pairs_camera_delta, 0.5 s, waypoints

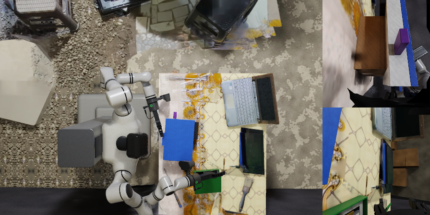R 312 353 1881, 86 -13 50, 49 -5 -87, 62. L 3 148 1907, 28 96 3, 0 3 -100, 22. Camera 1998, -1 3 -100

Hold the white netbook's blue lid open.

R: position x=+2 y=+14 z=-13 rotation rx=+2.0 ry=+11.4 rz=+0.5 | L: position x=+1 y=+4 z=-1 grip=-22
